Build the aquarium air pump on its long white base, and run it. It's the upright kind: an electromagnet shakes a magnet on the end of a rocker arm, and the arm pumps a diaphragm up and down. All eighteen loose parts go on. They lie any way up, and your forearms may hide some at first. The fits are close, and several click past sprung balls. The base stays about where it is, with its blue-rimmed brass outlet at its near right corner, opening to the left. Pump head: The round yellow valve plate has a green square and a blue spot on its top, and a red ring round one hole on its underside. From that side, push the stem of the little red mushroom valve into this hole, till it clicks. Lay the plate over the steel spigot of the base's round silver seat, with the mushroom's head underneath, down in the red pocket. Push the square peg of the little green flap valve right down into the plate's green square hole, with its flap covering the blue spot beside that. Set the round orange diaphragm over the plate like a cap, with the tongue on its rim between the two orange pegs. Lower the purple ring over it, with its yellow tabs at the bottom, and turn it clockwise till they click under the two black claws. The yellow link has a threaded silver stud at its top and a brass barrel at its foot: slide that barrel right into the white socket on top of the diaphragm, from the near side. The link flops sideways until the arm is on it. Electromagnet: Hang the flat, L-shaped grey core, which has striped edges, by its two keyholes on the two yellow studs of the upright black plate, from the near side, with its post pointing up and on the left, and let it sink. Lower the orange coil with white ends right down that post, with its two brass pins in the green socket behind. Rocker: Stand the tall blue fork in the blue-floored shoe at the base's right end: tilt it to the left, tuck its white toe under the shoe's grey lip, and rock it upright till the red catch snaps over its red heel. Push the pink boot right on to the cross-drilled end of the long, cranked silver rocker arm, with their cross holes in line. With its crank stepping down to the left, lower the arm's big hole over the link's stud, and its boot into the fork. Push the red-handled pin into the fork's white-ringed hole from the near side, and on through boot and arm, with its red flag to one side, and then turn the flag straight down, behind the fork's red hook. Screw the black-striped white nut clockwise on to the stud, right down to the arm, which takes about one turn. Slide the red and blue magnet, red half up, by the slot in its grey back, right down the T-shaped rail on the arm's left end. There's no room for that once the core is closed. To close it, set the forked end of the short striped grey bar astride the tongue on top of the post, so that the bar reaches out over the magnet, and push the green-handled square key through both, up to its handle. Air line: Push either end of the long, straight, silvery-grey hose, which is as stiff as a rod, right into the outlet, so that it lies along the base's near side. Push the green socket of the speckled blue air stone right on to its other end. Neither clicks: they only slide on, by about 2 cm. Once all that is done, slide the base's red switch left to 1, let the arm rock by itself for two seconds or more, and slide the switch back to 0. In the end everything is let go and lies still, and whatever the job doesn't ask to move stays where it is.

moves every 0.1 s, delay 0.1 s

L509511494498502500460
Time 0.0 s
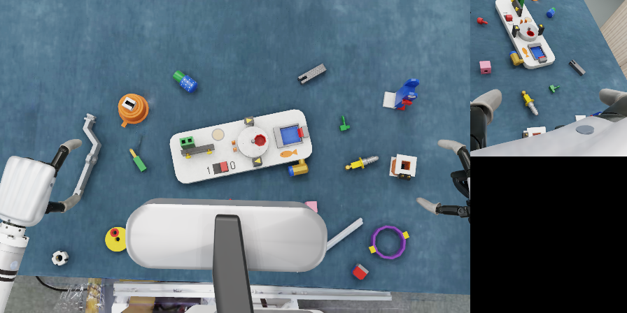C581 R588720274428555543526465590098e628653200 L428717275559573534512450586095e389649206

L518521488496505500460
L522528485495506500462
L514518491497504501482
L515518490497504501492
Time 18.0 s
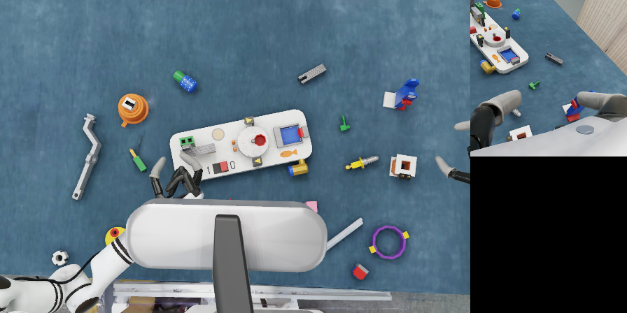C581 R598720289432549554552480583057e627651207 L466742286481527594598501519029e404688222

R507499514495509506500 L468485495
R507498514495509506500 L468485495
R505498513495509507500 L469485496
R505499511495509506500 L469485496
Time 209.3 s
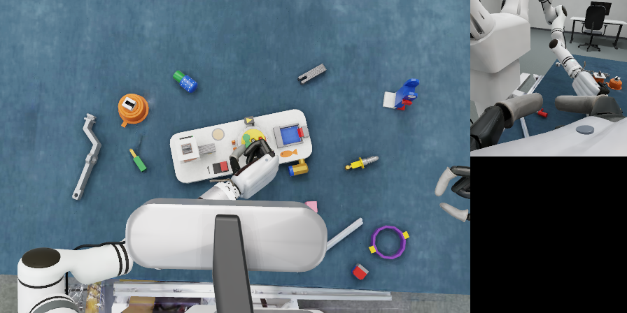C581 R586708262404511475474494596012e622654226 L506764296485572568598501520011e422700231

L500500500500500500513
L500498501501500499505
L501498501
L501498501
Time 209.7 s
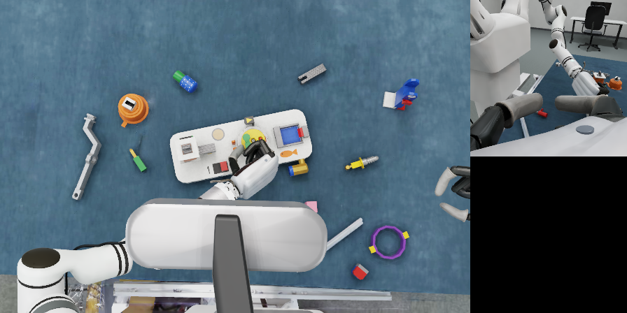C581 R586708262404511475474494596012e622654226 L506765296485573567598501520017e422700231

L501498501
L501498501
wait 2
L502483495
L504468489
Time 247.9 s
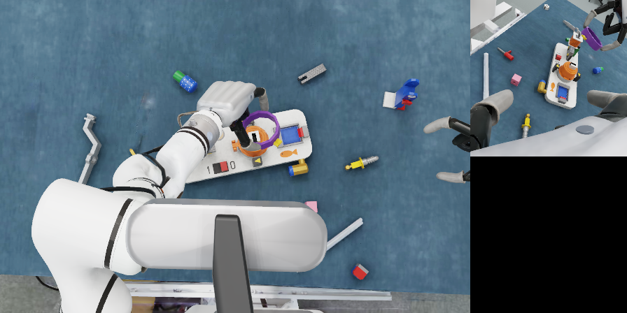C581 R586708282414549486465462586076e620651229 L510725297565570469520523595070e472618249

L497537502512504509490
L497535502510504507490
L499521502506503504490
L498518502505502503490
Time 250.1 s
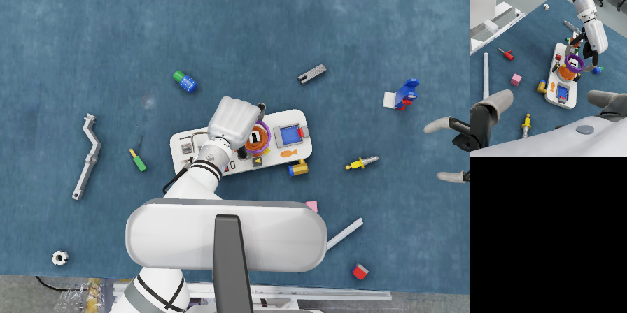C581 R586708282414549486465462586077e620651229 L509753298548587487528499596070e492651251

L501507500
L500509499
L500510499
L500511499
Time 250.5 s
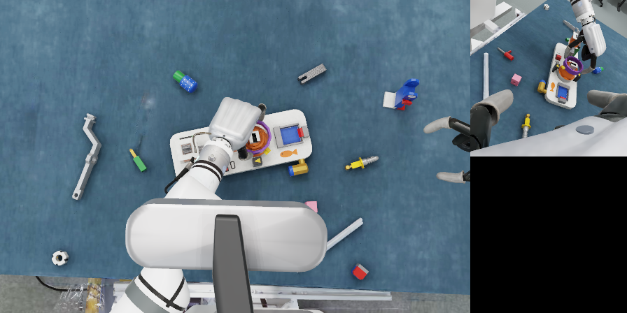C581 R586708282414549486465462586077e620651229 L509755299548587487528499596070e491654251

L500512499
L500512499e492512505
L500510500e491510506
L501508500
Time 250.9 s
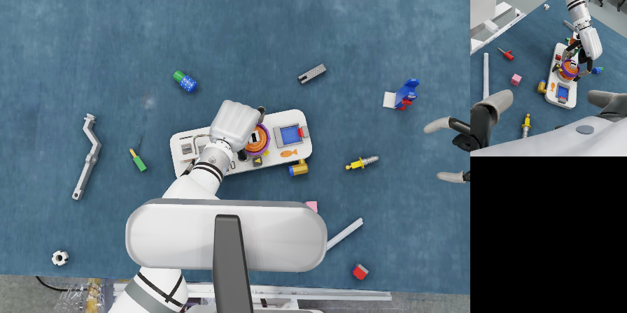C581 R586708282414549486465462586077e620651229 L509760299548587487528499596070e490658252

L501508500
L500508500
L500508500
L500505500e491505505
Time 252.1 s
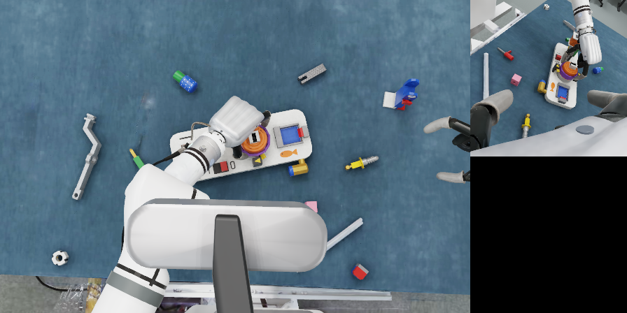C581 R586708282414549486465462586077e620651229 L509763299544586474554499584070e479663257

L500501500500513501490e482502506
L500501500500512501490
L500502500500512501490
L500502500500513500490
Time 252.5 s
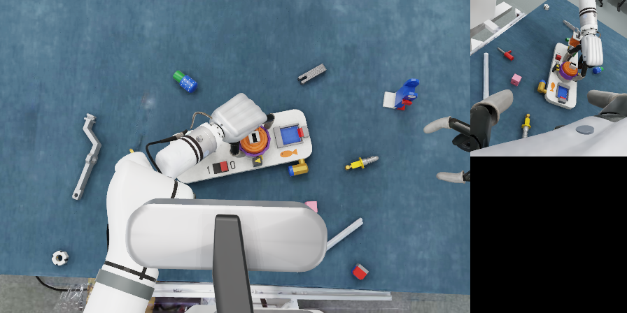C581 R586708282414549486465462586077e620651229 L509764299537586465569499572070e473664260

L500501500500513500490
L500501500501512501490
L500501499501508501490
L500501498501504501490
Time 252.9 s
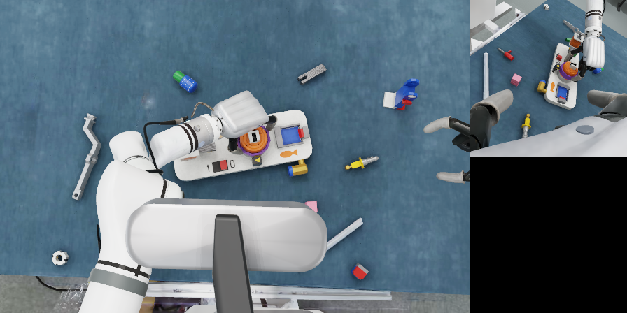C581 R586708282414549486465462586077e620651229 L509764299533586461578499563070e470667260

L500501498
L500501498
L500501498
L500501498
L500501498
L500501498
L500501498
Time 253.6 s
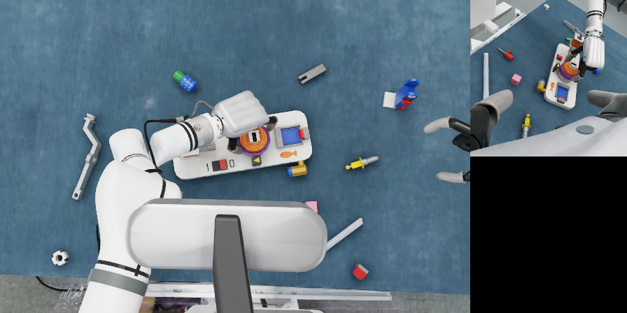C581 R586708282414549486465462586077e620651229 L509764299532586461579499561070e469667260

L500501498
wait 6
L500501499499500500516
L500501499499500500516
L500501499499500500514
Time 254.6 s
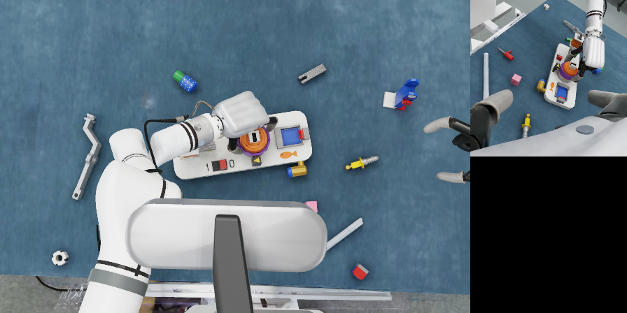C581 R586708282414549486465462586077e620651229 L509764299531587461580499560072e469667260

L500499502500499499505
L500499503
L500499503
L500499503
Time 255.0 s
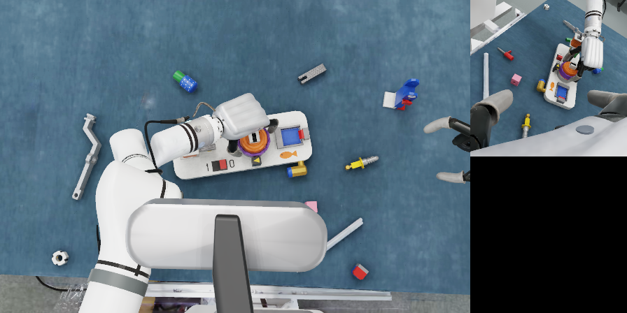C581 R586708282414549486465462586077e620651229 L509764298531586460580499560075e469667260

L500499503
L500499502
hold
hold
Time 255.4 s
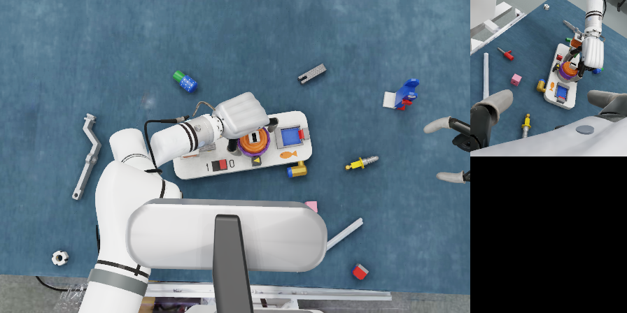C581 R586708282414549486465462586077e620651229 L509764299531586460580499560075e469667260

hold
R496514502499502495460 L498488502
R492529503498503490460 L496477505
R490530501497503490474 L496474506
R491529501497503491500 L493472503
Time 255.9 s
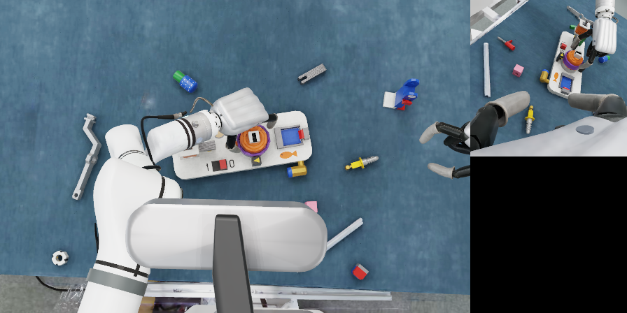C581 R584715283418557488464467587038e619649230 L508759300531586460580499561075e470662261

R491530502497503490500 L490468500
R491530502497503490500 L490465500
R490530502497503490500 L488466498
R491532502497503489500 L487465496
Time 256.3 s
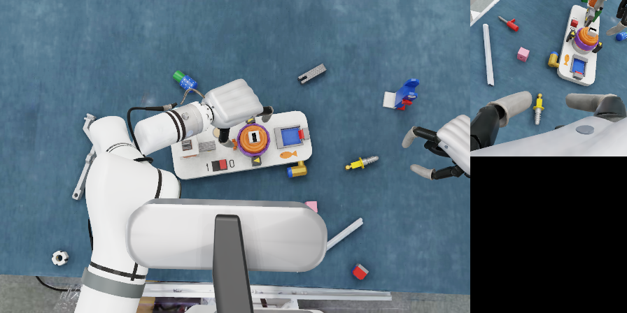C581 R580728284429569489463476590034e617648233 L504744300531586460580499560075e470651261

R490531502497503490500 L487467496
R489532501497504490500 L484469496
R488533502497504490500 L480470495e487472497
R489530501497503491500 L481472495e486474497
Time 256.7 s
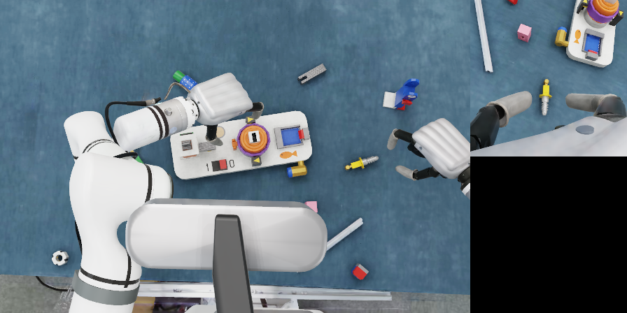C581 R578740285439579490464484592034e615648236 L498733299531586460580499560076e468642261

R489530501497503491500 L476480493
R488532501497503490500 L469487491
R487532501497503491500 L465491491
R488531501497504491500 L466494491
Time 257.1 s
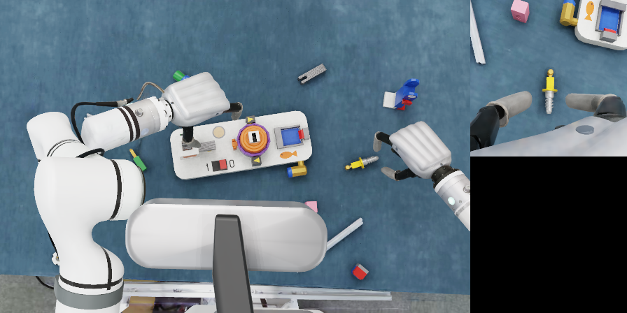C581 R574752286452587490465492593034e612652240 L488726296531586460580499560076e461635261

R488532501497504491500e483518516 L465498490
R487532500497504491500e481519516 L464500490
R491519499498502495500 L465499491
R494506498 L464499491
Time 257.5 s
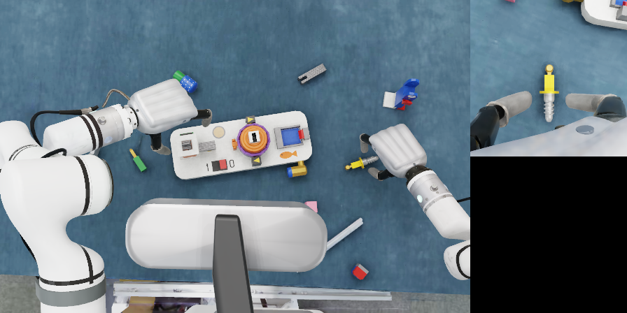C581 R571764287464593489469499595034e607658245 L474725293531586460580499560076e452636262

L465499491
L465499491
L464499490e470503494
L464499490e470503493
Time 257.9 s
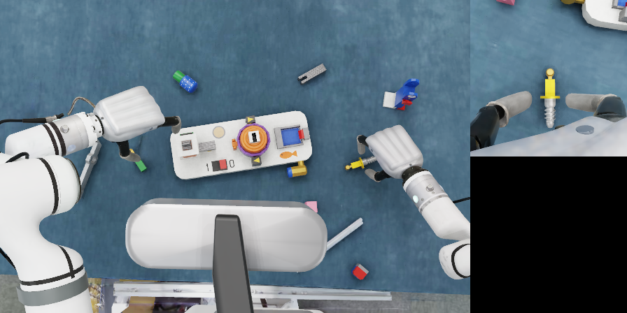C581 R570765287464593489470500595034e607659245 L459725290531586460580499560076e441639261

L465499491
L467500491
L468501491
L479500494
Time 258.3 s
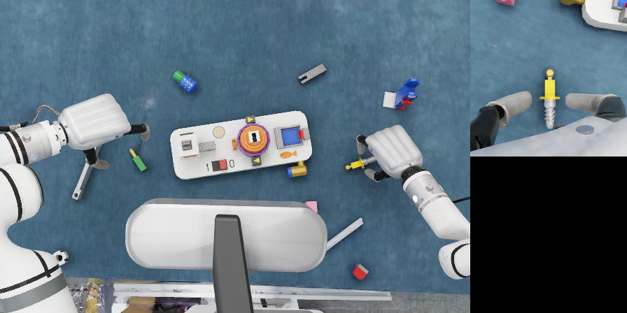C581 R570765287464592488470500595034e607659245 L445725286531586460580499560076e430641259

L483499495
L484498495
L483499495
L487499496
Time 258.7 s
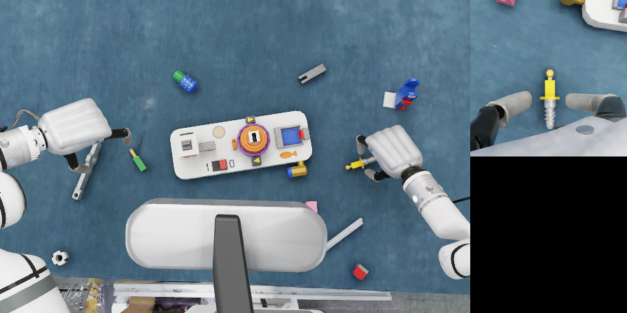C581 R570765287464592488470500595034e607659245 L437725284531586460580499560076e424644256

L490499497
L492499497
L492499498
L493499498
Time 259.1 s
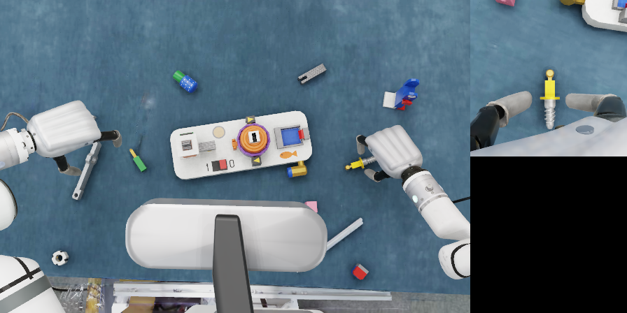C581 R570765287464592488470500595034e607659245 L434725284531586460580499560076e421646255

L493499498
L494498498
L497498499
hold
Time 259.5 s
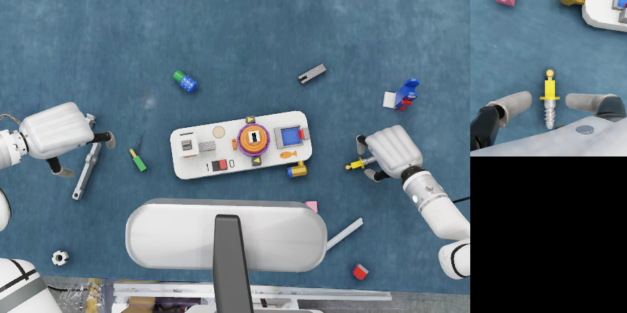C581 R570765287464592488470500595034e606659245 L431725283531586460580499560076e419647254

hold
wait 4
R498510499
R497518499
R497520498
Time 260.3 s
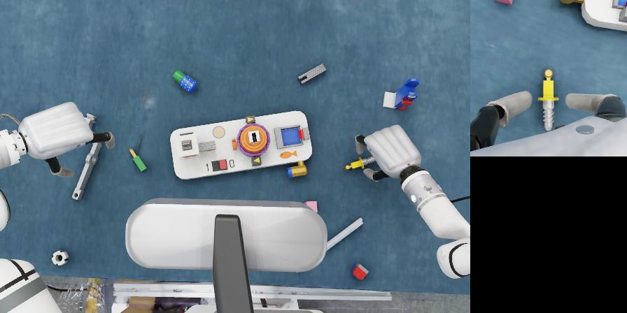C581 R570767287464592489469500595034e606661246 L431725283531586460580499560076e419646254

R498513499
R498511499
R499510499
R499510498
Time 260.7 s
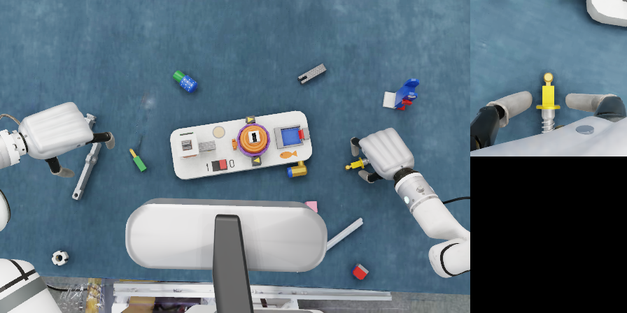C581 R569773287464592489469500595034e605667245 L431725283531586460580499560076e419646254

R499508498
R499506499
R499506499
R499507499
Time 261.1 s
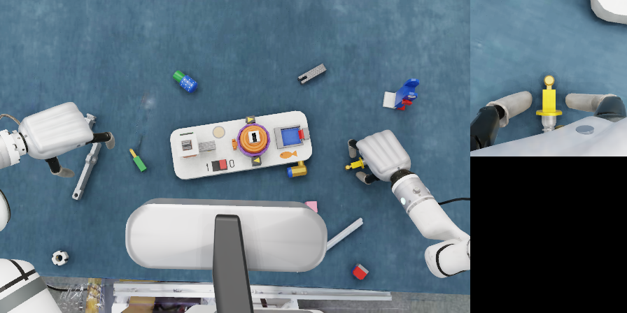C581 R568775286464592489469500595034e604669245 L431725283531586460580499560076e419646254

R500507499
R500504499
hold
hold
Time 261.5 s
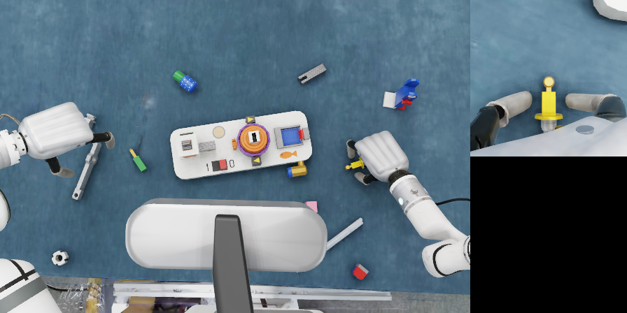C581 R568777286464592488469500595034e604671245 L431725283531586460580499560076e419646254

hold
hold
R500500500500500500468
R500500500500500500468
R500500500500500500492
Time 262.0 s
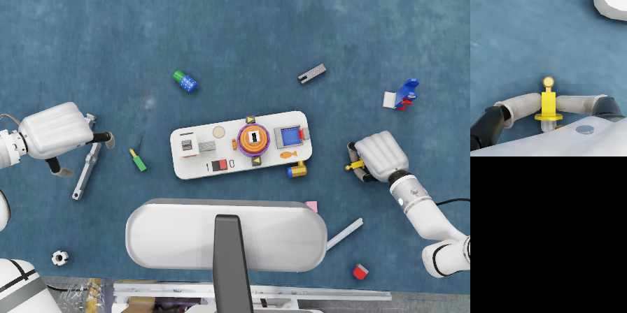C581 R568777286464592488469500595012e604671245 L431725283531586460580499560076e419646254

R500500500500500500492
R500500500500500500492
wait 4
R499483500
R498467500501499499492
R493468504506496497492
R489480504510493495492
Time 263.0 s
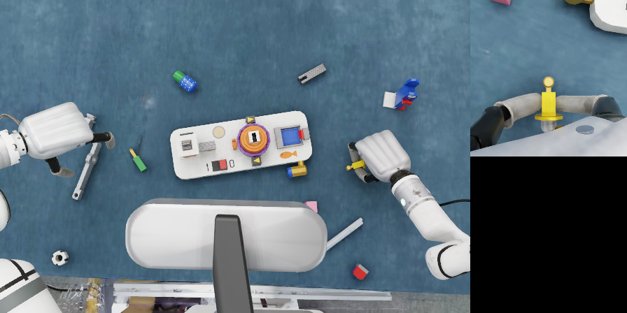C581 R567770286466593489468499595012e605666246 L431725283531586460580499560076e419646254

R483489501511491494492
R480493500511490494492
R478494500511489494492
R478495500512488493492
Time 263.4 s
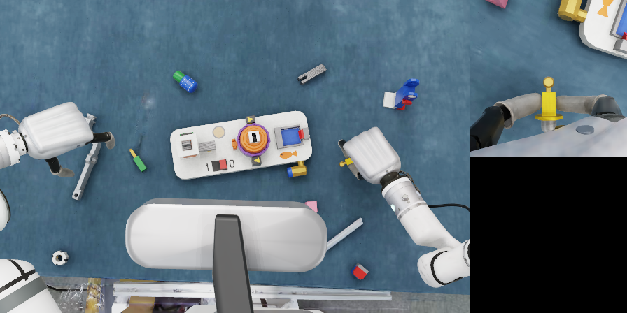C581 R560765287478597502453487587012e603667247 L431725283531586460580499560076e419646254

R478495500513488493492
R478495500513489494492
R479495501513489494492
R478495501513488493492
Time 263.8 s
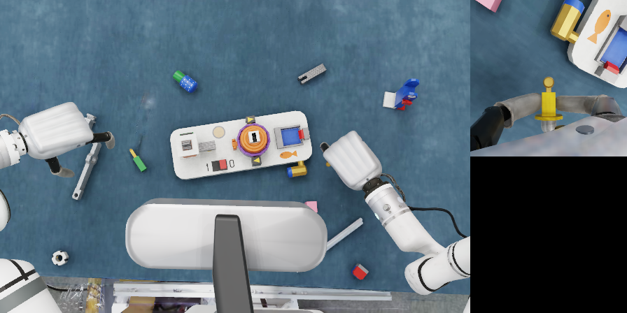C581 R553763288486598515440479577012e599672248 L431725283531586460580499560076e419646254

R478495501513488493492
R478494501513488493492
R479495501512488493492
R478495501512488493492
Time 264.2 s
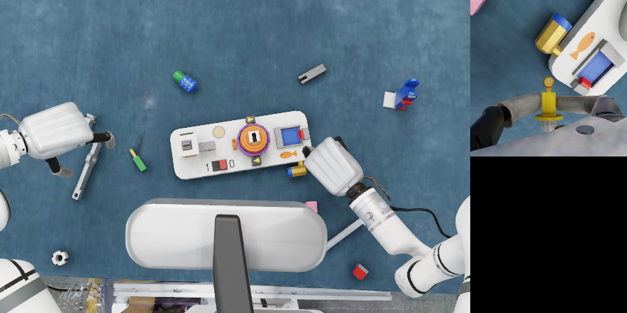C581 R545761289493595531425475562012e595677249 L431725283531586460580499560076e419646254

R479495501513488493492
R478495500513488493492
R479495500513489493492
R479495500513488493492
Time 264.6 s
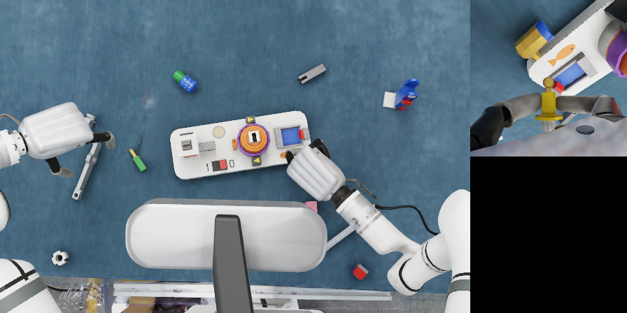C581 R537759290498588547414474544012e590680250 L431725283531586460580499560076e419646254

R479495501513488493492
R479495501513488493492
R478495500513488493492
R479495500513488493492
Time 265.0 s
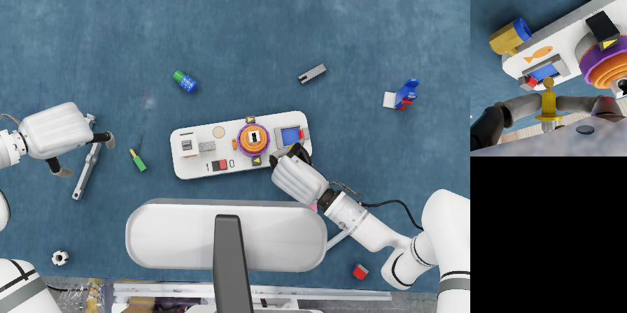C581 R529757290498578562406478525012e585682251 L431725283531586460580499560076e419646254

R479495501512488493492
R479496501513488492492e482499505
R480496501512489492492
R483496500510490494492
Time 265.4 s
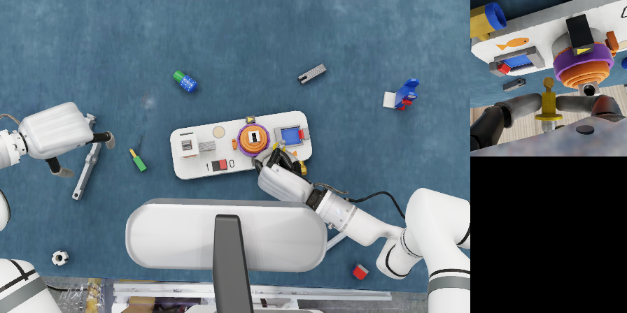C581 R521755291495566575401487506012e579682253 L431725283531586460580499560076e419646254

R490498501506494496492
R491499500506495497492
R491498500506494496492
R490498500506494496492
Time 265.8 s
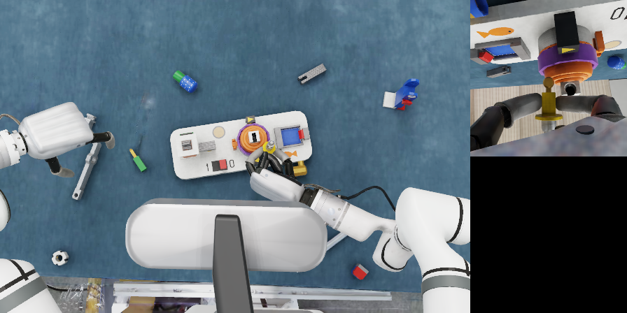C581 R516754292492558581400494495012e576682254 L431725283531586460580499560076e419646254

R494498500504496498492
R495499500503497498492
R494499500504496497492
R492498500505495497492
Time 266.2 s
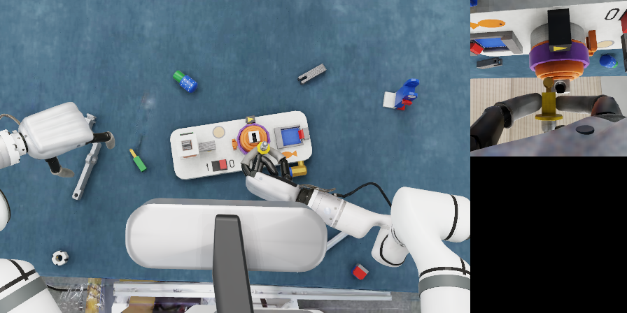C581 R514754292490554583401497490012e574681254 L431725283531586460580499560076e419646254

R492498500505495497492
R495499500503497498492
hold
hold
